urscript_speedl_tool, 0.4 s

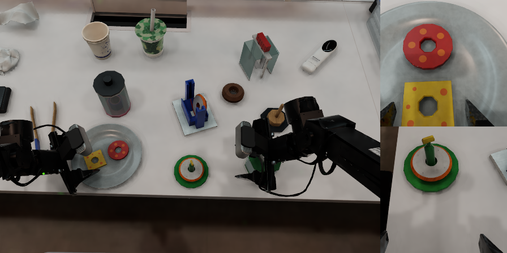R 131 664 262, -69 72 5, 8 1 100, 79. L -239 714 278, 64 70 32, 45 -1 -89, 62. Camera 737, 2 88 47, 100 -2 0

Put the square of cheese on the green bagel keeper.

speedl(in_tool([0.000, 0.000, 0.000, 0.00, 0.00, 0.00]), a=5) # right
rq_move(22) # right
speedl(in_tool([0.000, 0.000, 0.008, 0.00, 0.00, 0.00]), a=5) # left
rq_move(74) # left
